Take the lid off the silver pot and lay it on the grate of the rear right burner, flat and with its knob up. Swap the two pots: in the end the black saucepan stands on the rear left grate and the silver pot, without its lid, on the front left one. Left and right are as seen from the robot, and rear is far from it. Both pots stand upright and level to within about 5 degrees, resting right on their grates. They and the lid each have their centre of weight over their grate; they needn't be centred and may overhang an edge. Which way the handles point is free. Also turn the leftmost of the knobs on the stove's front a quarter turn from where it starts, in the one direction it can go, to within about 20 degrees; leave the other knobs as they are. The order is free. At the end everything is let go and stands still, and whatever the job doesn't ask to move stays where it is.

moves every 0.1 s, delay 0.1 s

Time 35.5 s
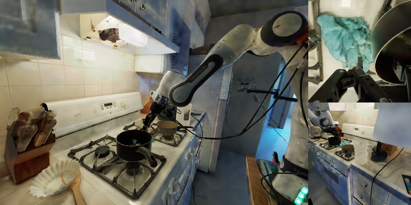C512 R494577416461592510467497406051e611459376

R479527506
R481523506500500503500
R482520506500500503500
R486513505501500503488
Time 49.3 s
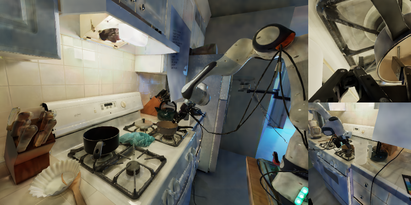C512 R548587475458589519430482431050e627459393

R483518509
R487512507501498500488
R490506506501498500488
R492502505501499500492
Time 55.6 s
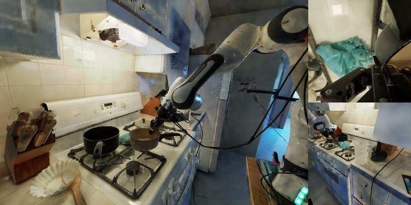C512 R502581410455589507449481416005e612456371

R473514455502496501496
R479526471502498502496
R485532491502499502496
R489533503
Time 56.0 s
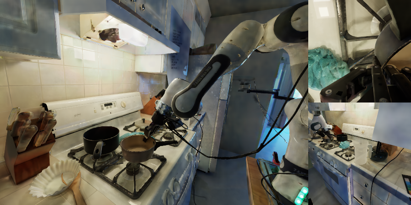C512 R496584393455589505453481414005e608457365

R490527507
R489520506
R489510505
R489504504
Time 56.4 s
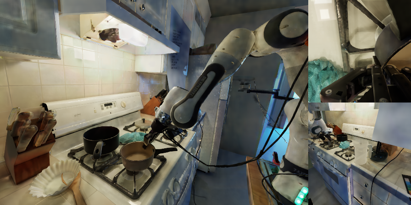C512 R496592393456589506452482414005e603461367

R490502503
R491502503
R492502503
R492502503
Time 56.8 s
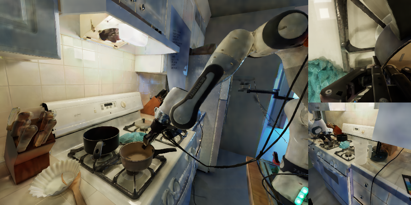C512 R495593393455589507452482414005e602462367

R493501503
R495501503
R497501501
hold
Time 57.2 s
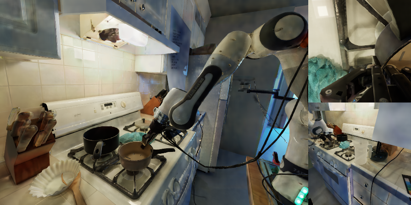C512 R493593394454588507452481414005e601463368

hold
hold
hold
hold
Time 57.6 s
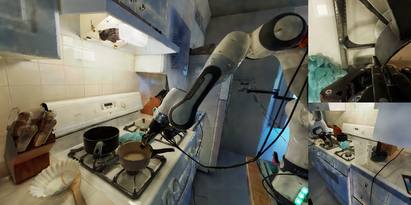C512 R493593394453588507453482414005e601463368

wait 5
R502501500500500499538
R502501500500500499538
R502501500500500499535
R501499500500500499525
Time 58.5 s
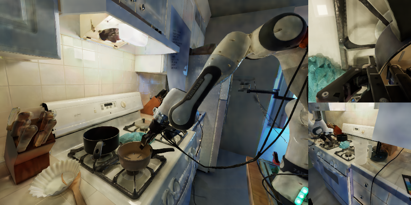C512 R493593394454588506453482413022e601463368

R507486499500501500516
R513474498500501500506
R525458495502498498500
R537446490504495496500
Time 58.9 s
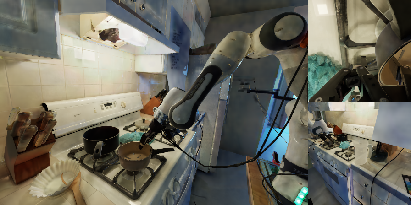C512 R493591394453588507453482413042e603462368

R545447485507489493500
R550452481509486490500
R553463478512482488500
R554471477514480486500
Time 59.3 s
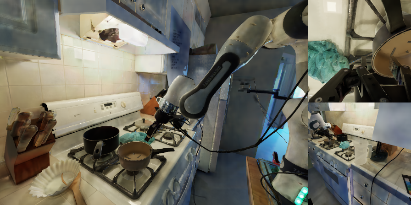C512 R501578392458590510466494406042e614453362

R554477476516477485500
R553480476517474484500
R550485476519473485500
R547488476520472486500
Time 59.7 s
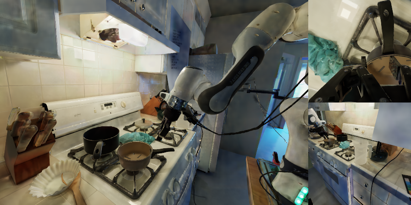C512 R514573386469594517494515401042e626448358

R543494475521471487500
R540498474521470488500
R536503473521470489500
R533505474521469489500
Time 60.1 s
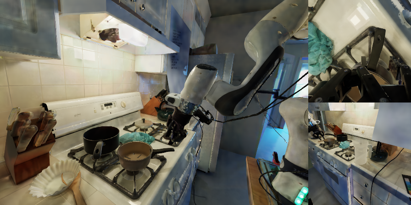C512 R525573379474592528530535411042e634445356

R530508475522469490500
R527510475522468490500
R525512476523468491500
R523514476523469491500
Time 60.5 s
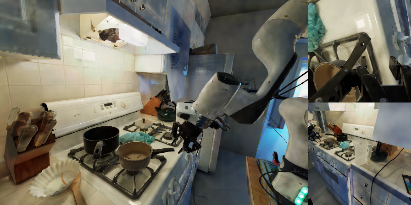C512 R532578371473588539562547438042e636445354

R520516476523469492500
R517518476523470493500
R514521477523470493500
R511524477523470493500
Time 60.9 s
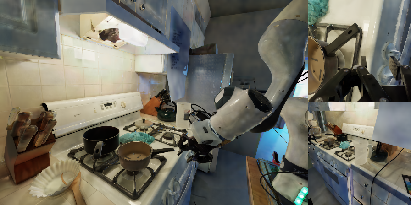C512 R538583365466581548582550472042e635445352

R508526478523470494500
R505528478523470494500
R503531478523470495500
R501532478523470495500
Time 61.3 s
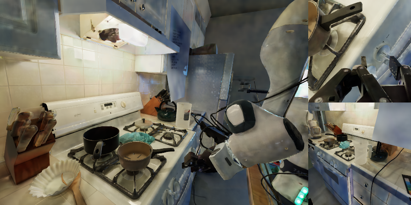C512 R542592358454571554588542519042e627447348

R498535479524470495500
R497537480524469495500
R495538480524469494500
R494539480524469494500
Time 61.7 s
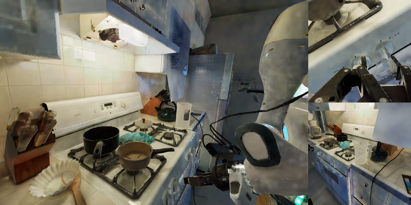C512 R542601353441560553578527557042e615453344

R492535481522473495500
R491532482519476496500
R491525485514481497500
R492518488511486498500
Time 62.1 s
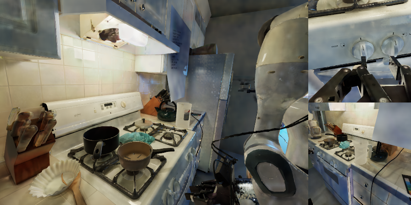C512 R542611348429553548559507580042e603461339

R492510493507492499500
R493504496503495500500
R493500497
R494498498
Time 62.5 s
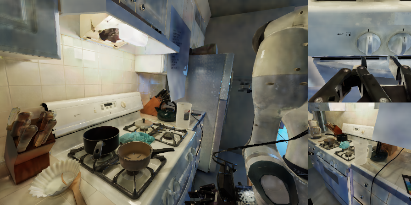C512 R542615346427551545552499585042e598465337

R496498499
R496498498
R497498498
R498499499
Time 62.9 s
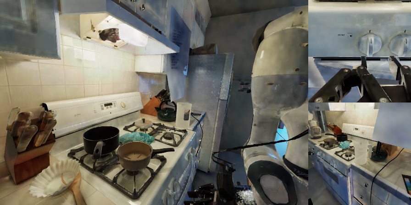C512 R541615346426551544551499586042e598465337

hold
hold
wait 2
R493505503500501501495
R485510507500501501495
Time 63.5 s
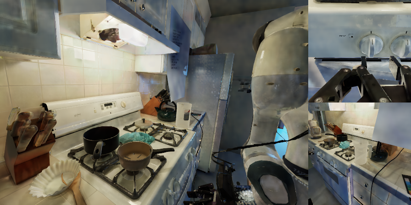C512 R540615346426550544550499586041e598465337

R479516510499501501494
R476522513
R478523514
R480523513
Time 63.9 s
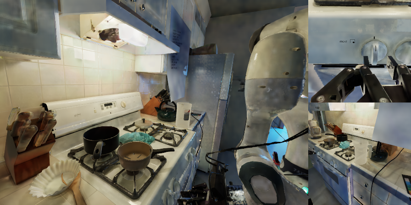C512 R534617348424549544550500587035e595468337

R484521512
R486519510
R492515507498502498500
R496511504498502498500
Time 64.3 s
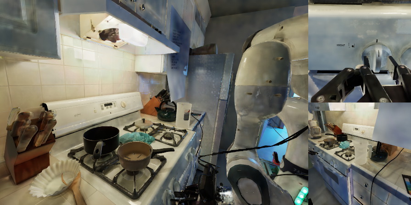C512 R529621351424548544550499587035e591472338

R500509502498501498500
R501507501498501498500
R502506502498501498500
R502506502498501498500
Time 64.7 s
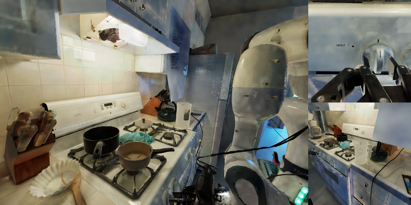C512 R528622352424548544550499587035e590473338

R502506502498501498500
R501504501
R500503499
R500501498
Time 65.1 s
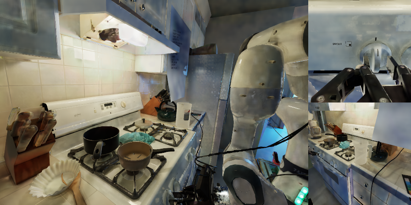C512 R528623353425550544551500586035e589474339

R500500497
hold
hold
hold
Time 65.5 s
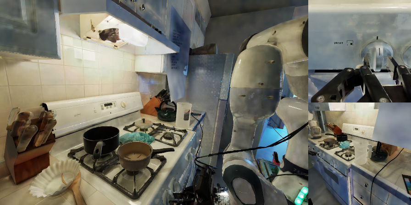C512 R528623352425550544551500586035e589474339

hold
hold
R501500501500500500466
R501500501500500500466
R501500501500500500469
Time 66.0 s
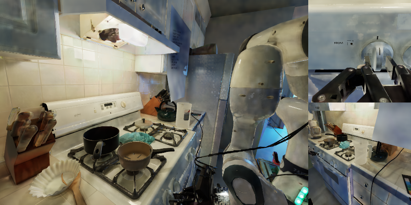C512 R528623352425550544551500586026e589474339

R501500501500500500480
R500500499500500500489
R500500500500500500489
R500500500500500500489
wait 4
R500499500507498496490
R500498500513496492490
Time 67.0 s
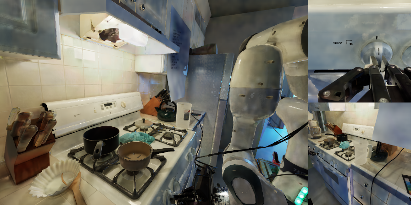C512 R528624352426550544551500586011e589474339

R500498500522493487490
R500497500528492484490
R500497500531491482490
R499496500533490481490
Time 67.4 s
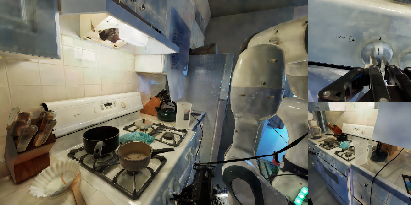C512 R528623353428550549544478587011e589474338

R499496500534490481490
R499496499534489481490
R499496499535489481490
R498496498535489481490
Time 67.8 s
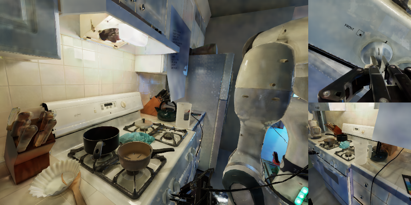C512 R528622353432547555529449581011e590475334

R498496498535489481490
R498497498535489482490
R498497497535489482490
R498497497536489482490
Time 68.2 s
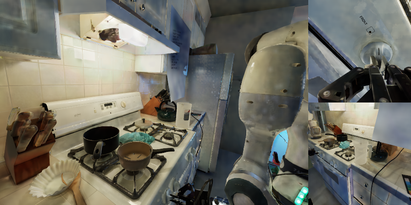C512 R528621353434542562509422562011e589477329

R498497497535489482490
R498498496533490483490
R498498496528492486490
R498499497523494488490
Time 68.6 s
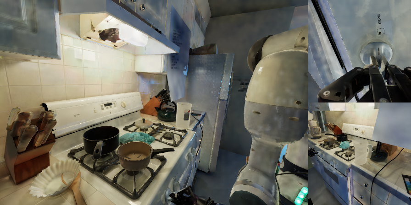C512 R527621352433532567486406531011e589481324

R499499497516496492490
R499500497511498496490
R499500498508499498490
R499500498506499499490
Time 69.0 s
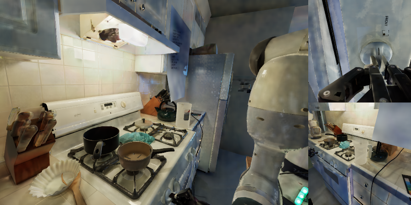C512 R527620352432529567478404518011e588483321

R499500498505500499490
R499500498505500499490
R499500498504500499490
R499500498
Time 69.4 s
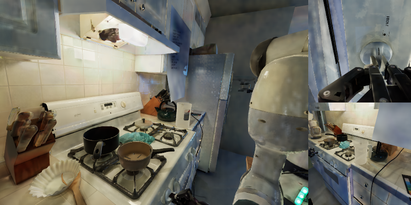C512 R527620352432527568477404515011e588484320

R500500498
R500500498
R500500498
R500500498
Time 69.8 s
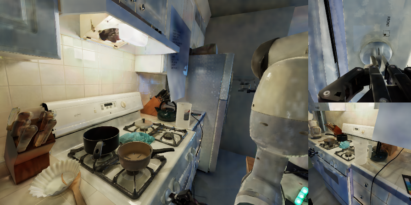C512 R527620352432526569477404513011e588485319

R500500498
R500500498499500500525
R500500498499500500525
R505498493499500500528
R511496491500500500518
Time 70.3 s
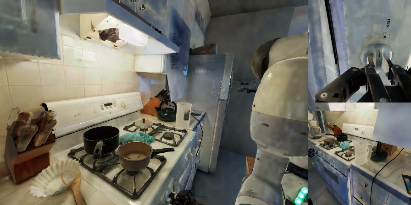C512 R527620351432526569477404513022e588485319

R517492490500501500513
R520487489
R519473493501501500511
R518459497502501501508
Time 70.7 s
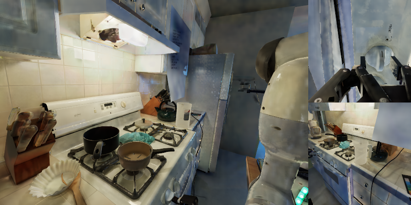C512 R530621345432527568476404515045e590484317

R515449502502501501511
R513444504501501501506
R512449507501501501506
R512456509
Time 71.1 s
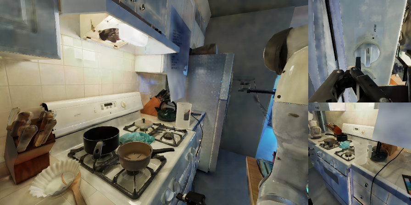C512 R532613341432527568476404514058e594479317

R512468510
R511478511
R510484511
R508487511
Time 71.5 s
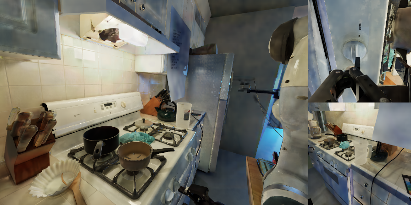C512 R532607341431527568477404514060e598473319

R508488510
R507487510
R506488509
R504490507
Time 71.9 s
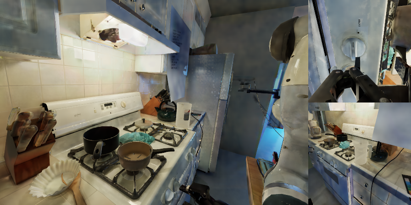C512 R534606342432526568477404514060e599472319

R502493505
R500497503
R499500502
R499502501
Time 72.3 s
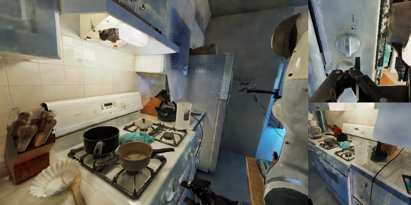C512 R535603344432526568477404514060e601470321

R499503500
R499503499
R499503498
R499503498
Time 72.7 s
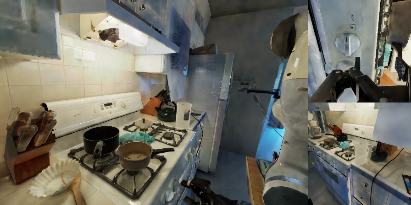C512 R535603344432526569477404514060e600469321

R499503499
R498503500
R498503500
R498503500
R498502499
R498502499
R498501499
R498501499
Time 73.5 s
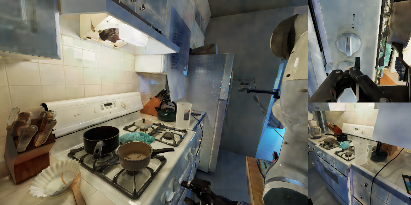C512 R535603344432526569477404514060e600470321

hold
hold
hold
hold
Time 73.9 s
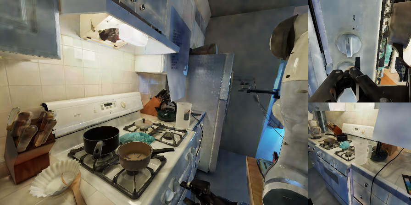C512 R535604344432526569477404514060e600470321

hold
hold
hold
hold
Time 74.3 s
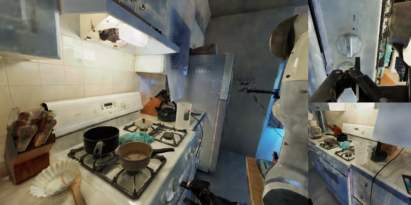C512 R535604344432526569477404514060e600470321

hold
hold
hold
hold
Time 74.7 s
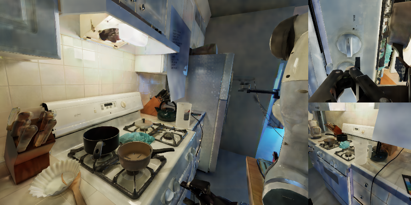C512 R535604344432526569477404514060e600470321

hold
hold
hold
hold
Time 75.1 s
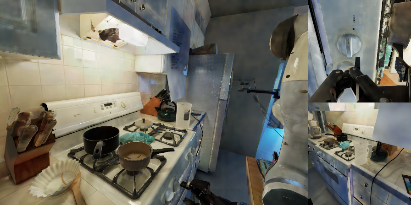C512 R534604344432526569477404514060e600470321

done
